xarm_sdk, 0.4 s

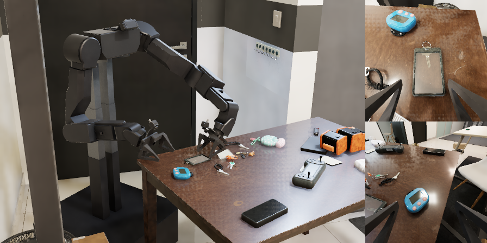R 442 -221 95, 93 2 -37, 1 -100 -2, 99. L 496 4 33, -22 -68 -70, -94 33 -2, 82. Camera 1364 -1482 802, -52 78 -34, 83 55 0
right.set_servo_cartesian([441.6, -220.9, 94.6, -176.8, -68.0, -2.2])
right.set_gripper_position(843)
left.set_servo_cartesian([496.5, 3.8, 32.7, -178.0, -45.3, -111.0])
left.set_gripper_position(693)

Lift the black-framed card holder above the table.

right.set_gripper_position(828)
left.set_servo_cartesian([493.0, 5.9, 9.1, -179.5, -45.2, -109.3])
left.set_gripper_position(698)
